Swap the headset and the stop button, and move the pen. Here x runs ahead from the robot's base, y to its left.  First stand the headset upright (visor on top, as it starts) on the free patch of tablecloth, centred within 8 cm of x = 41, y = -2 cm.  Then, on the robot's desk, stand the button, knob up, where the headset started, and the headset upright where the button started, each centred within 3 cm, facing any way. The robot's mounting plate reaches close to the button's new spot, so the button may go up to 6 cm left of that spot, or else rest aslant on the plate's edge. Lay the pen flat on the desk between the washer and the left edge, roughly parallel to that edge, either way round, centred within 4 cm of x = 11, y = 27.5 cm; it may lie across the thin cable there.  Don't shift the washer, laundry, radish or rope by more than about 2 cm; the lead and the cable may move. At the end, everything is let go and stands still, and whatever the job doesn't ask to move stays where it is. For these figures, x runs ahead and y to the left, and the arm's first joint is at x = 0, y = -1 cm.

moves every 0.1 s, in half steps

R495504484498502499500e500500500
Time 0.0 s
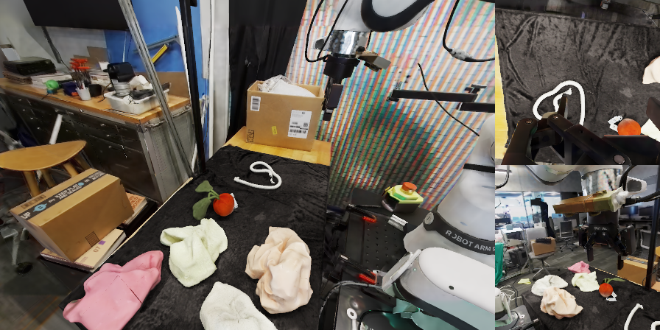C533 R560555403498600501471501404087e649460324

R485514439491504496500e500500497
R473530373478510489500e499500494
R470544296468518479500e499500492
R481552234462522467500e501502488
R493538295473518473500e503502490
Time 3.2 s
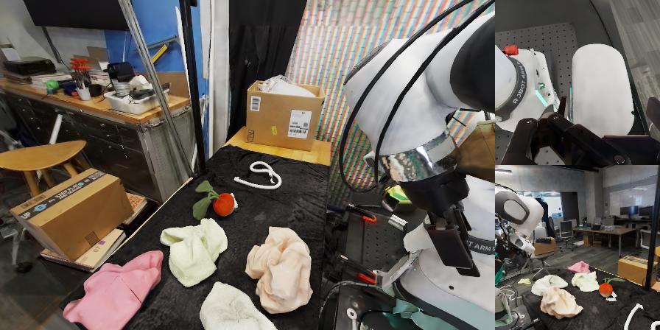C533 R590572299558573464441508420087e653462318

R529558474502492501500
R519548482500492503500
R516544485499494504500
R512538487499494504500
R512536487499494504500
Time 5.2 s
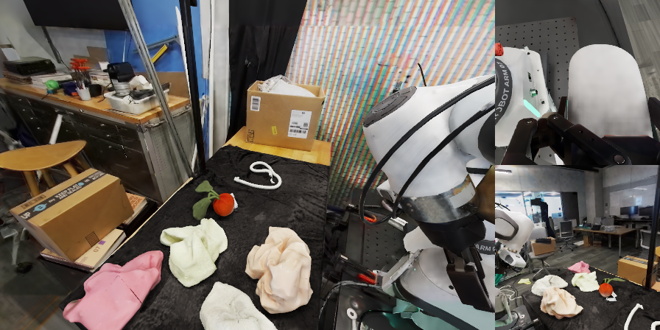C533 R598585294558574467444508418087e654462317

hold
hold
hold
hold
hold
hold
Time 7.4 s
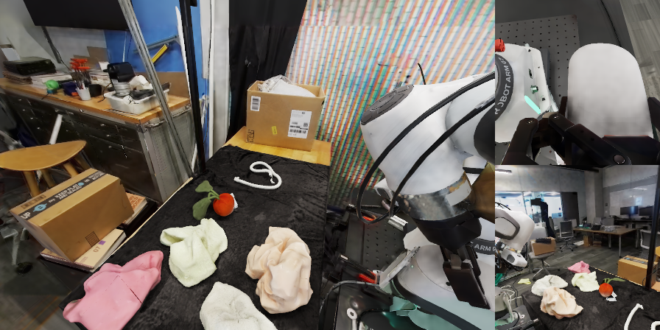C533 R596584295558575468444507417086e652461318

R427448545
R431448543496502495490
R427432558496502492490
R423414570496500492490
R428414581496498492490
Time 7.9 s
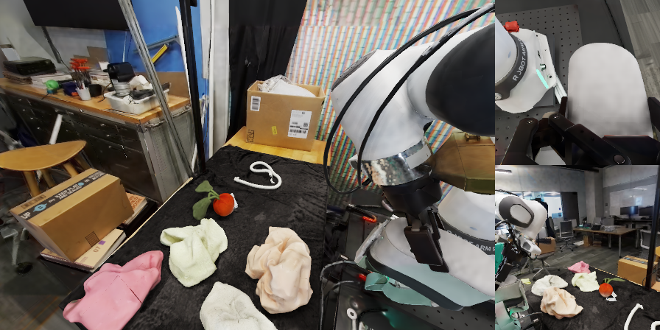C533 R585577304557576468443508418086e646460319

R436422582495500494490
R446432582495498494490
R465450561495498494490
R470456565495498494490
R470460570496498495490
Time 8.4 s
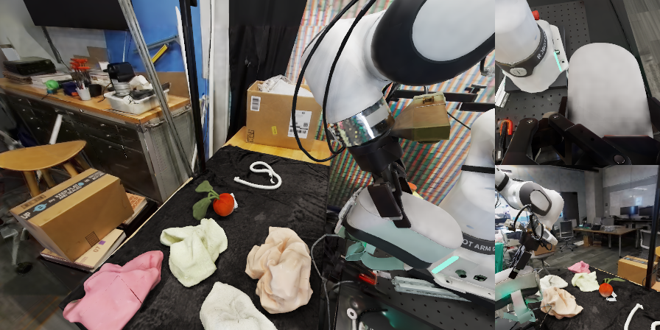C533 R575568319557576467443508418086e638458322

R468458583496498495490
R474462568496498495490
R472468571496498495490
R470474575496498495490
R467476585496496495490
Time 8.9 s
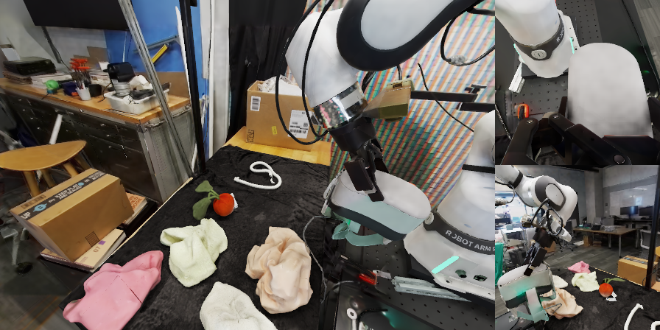C533 R570566333557576468443509418086e632457326

R473476570495498496490
R471482573495498496490
R468486576
R466490587
R470490570
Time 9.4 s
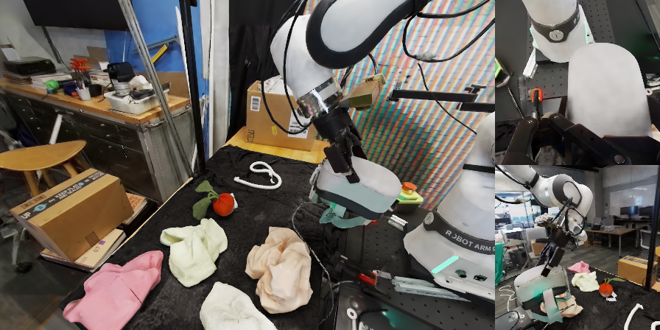C533 R566566346557576468443509418086e625457330

R466496572498498499490
R466502577
R461506586
R465504571
R461506576499498502490
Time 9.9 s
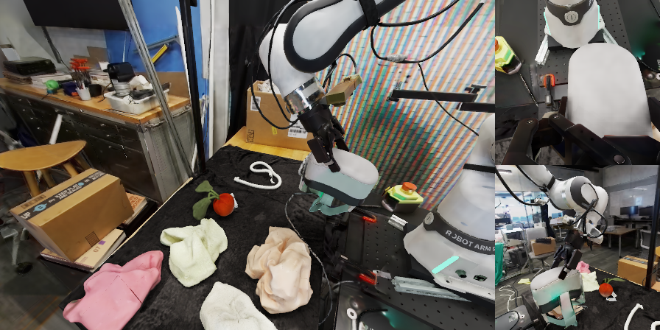C533 R562569360558575468443510419086e615458338

R459508579
R456510589502496504490
R462506574
R460508577
R460510580
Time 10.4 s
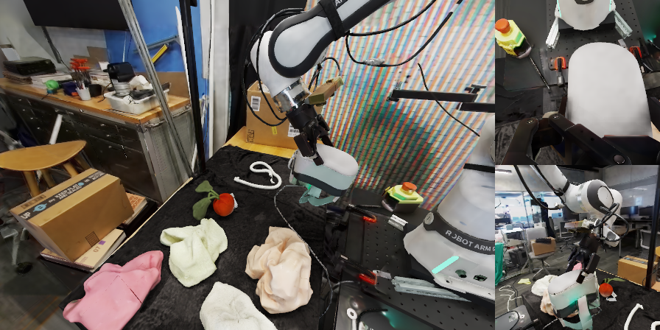C533 R557573374558576470443511418086e607461344

R456514589500496503490
R464510573
R465526564499482502490
R468534553498470503490
R471530539499468504490
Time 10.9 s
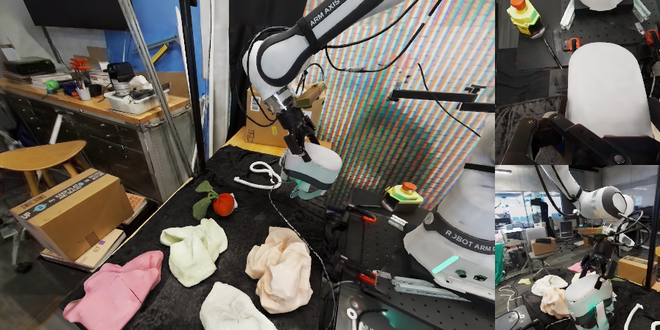C533 R553578385559576473447511416086e600464350

R476532522499464502490
R480528507499462502490
R483522500499464502490
R485518494499470504490
R492514494499476504490
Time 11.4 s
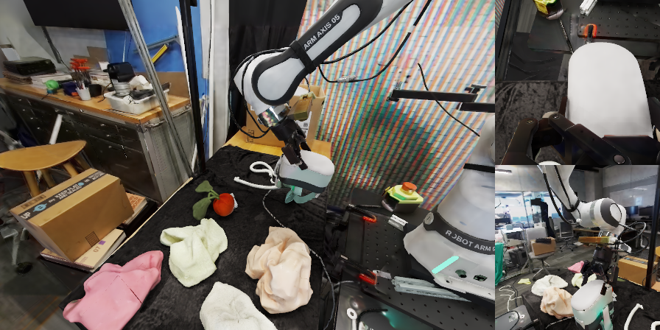C533 R551587388563576486466511407086e595467352

R496510495499480504490
R498508496499486502490
R498508496499490502490
R498508496499492502490
R496510495499494502490
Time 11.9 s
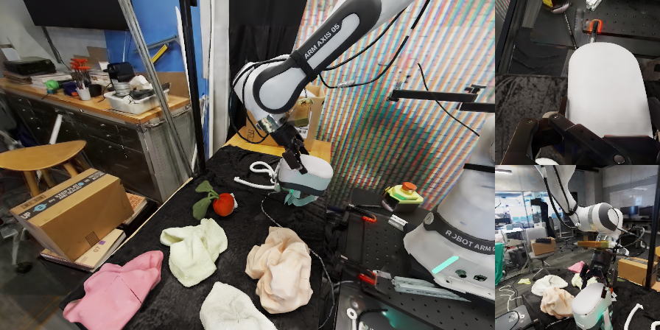C533 R551590388564576489470511405086e594467352

R496504495499494502490
R496500495500494503490
R496500495500494503490
R496500495500494503490
R496500495500494503490
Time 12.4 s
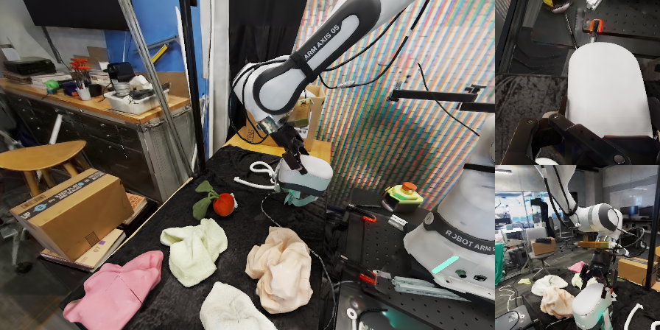C533 R551590388564576489471511405086e594467352

R496500495
R498500496
hold
hold
hold
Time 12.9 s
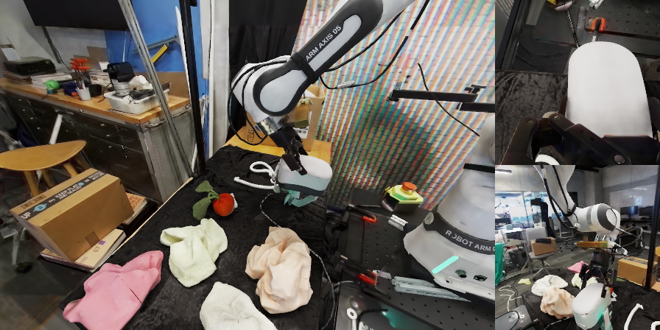C533 R550590388564576491473511404086e594467352

hold
hold
hold
hold
hold
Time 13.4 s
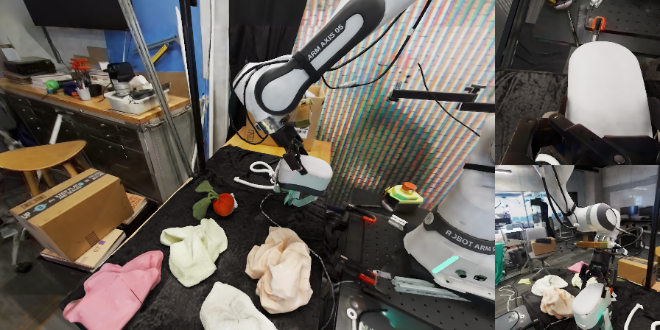C533 R550590388563577491473511404086e595467352

hold
hold
R500500497497502500514
hold
hold
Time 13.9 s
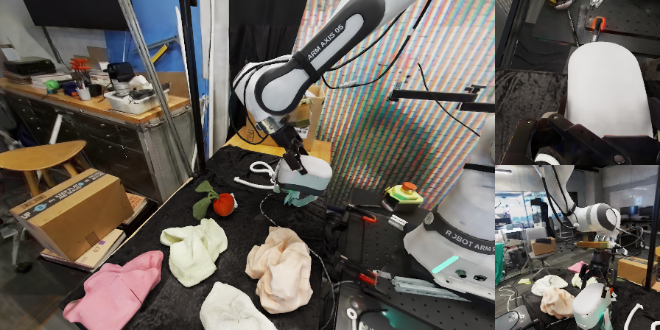C533 R550590388563577491474511404087e595467352

R501500496
R499500494
hold
hold
hold
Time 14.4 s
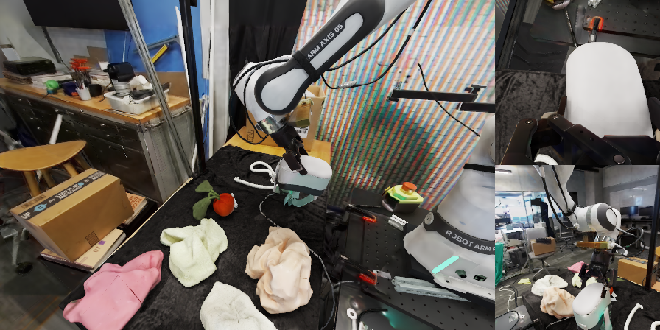C533 R550591387563577490473510404087e595467352

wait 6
R502498504
R503498510
R501492508
R502486507
R502480507
R502474507
R502458504
R502446501
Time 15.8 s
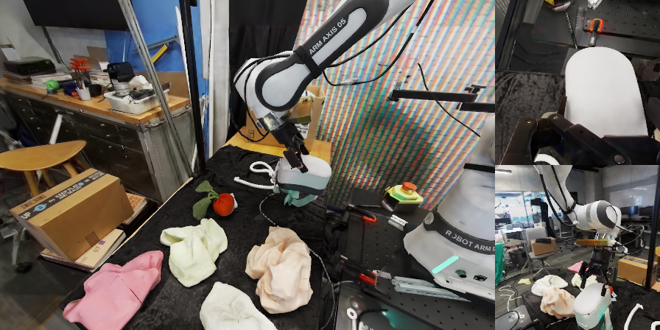C533 R551588387562577490473510404087e597466351

R520426493
R539410484
R562414481
R583426479500500500500
R594442480500502500500
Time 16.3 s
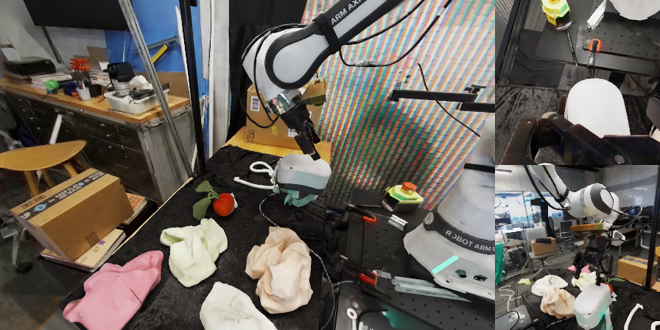C533 R558574385563577489472509404087e606461345

R602466496497506500500
R605486513494510501500
R607498524494514501500
R581504522494512501500
R574512528496512502500
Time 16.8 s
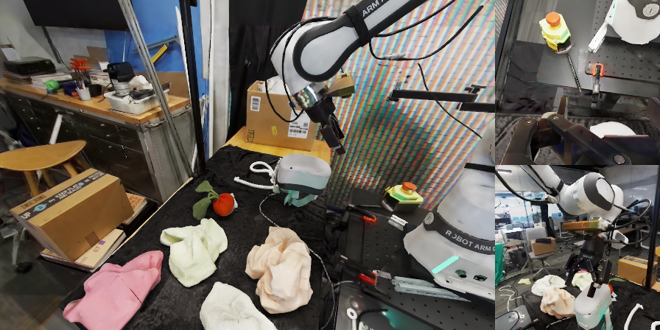C533 R574571386563576483467507406087e616458340

R573516532498510503500
R580522540498512503500
R567518537498508503500
R571522538500506503500
R576526539500504503500
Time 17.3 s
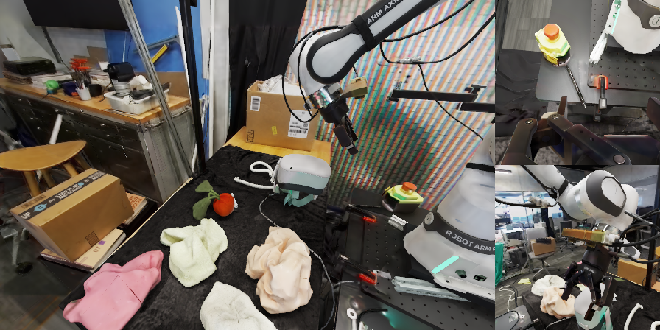C533 R588574390560575473458501409087e620458340

R586530542502502501500
R573526539
R577530534
R577534530504496501500
R587540530503496502500
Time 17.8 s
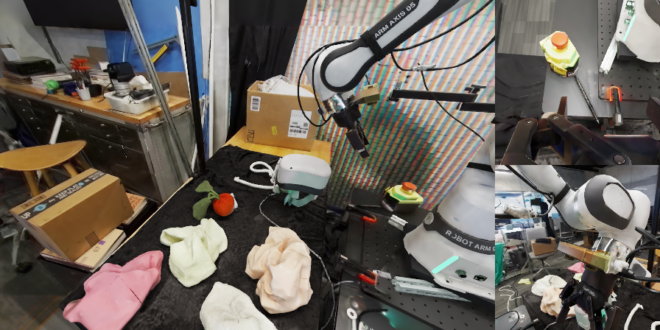C533 R601580393559575469455499411087e623457340

R573534526503496502500
R575538523504492501500
R576542519506488502500
R584548515506486502500
R569540514506488502500
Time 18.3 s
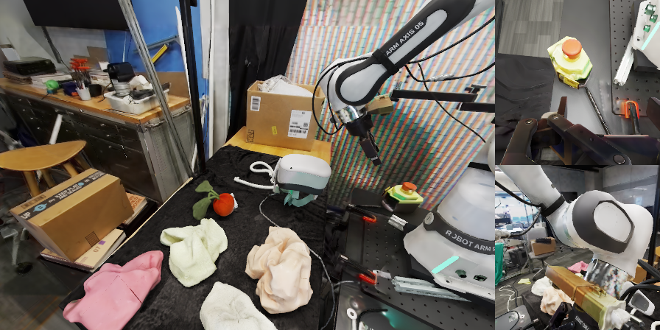C533 R614588394559575470457498410087e625457340

R570542512506488502500
R570542512506486502500
R570542512506486502500
R566540512506488502500
R549528514506490502500
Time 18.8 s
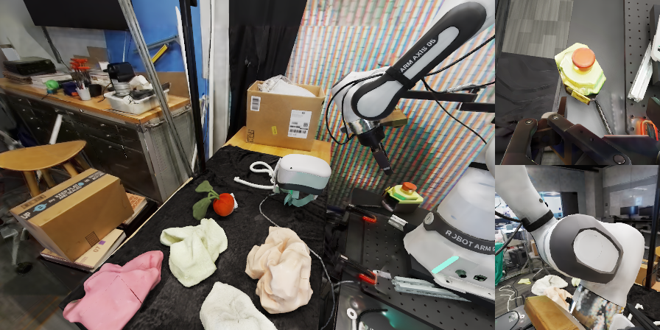C533 R625596393560575473461498408087e627457340

R541522515506490502500
R534518518506490502500
R534516518506490502500
R531516518504492501500
R530514517503492502500
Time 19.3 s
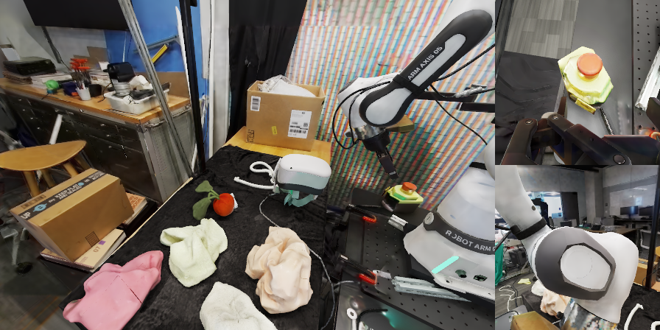C533 R630599392561575475463499407087e627457341

R527512517503492502500
R526514519504492501500
R526514519504492501500
R521512518504492501500
R518508519504494501500
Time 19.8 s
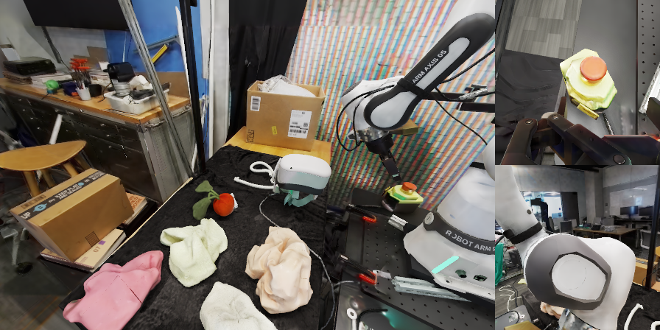C533 R633601392561576476465499406087e628457341

R514506518504494501500
R513504520504494501500
R510504520504494501500
R510502520504494501500
R508502516
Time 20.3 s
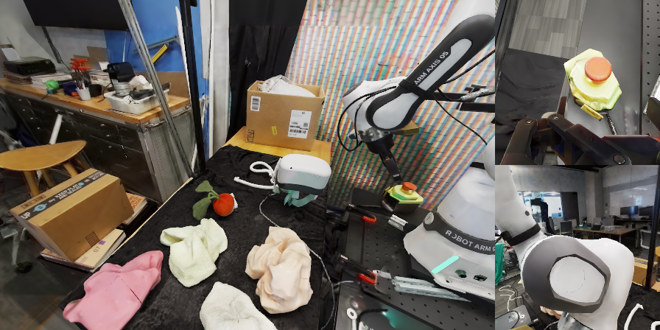C533 R634601394561576478466500406087e628457341

R506502509
R504502505
hold
hold
hold
hold
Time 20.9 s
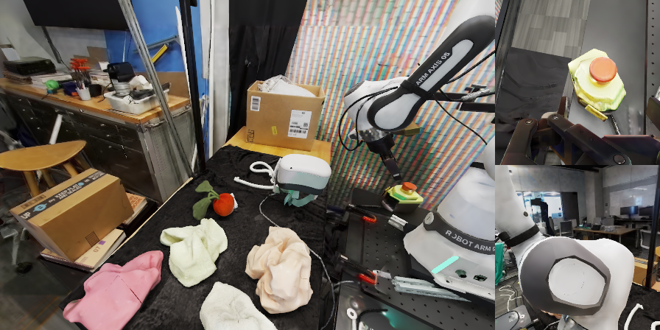C533 R635602395561577479467500405087e628457341

R522512487500500500487
R542522477500500500487
R542522474500502500489
R541526475
R534526481
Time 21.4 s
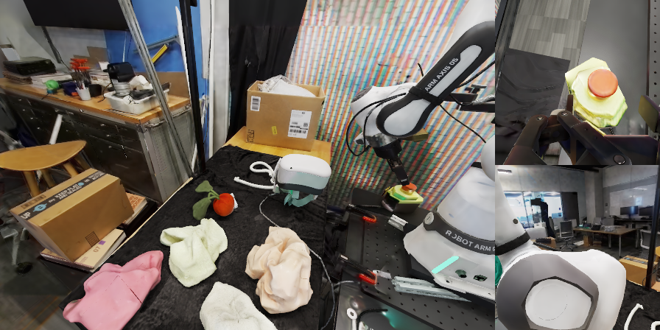C533 R641605391561577479468499405074e629457341

R529526484
R524524488
R520522490
R516522495
R515520496
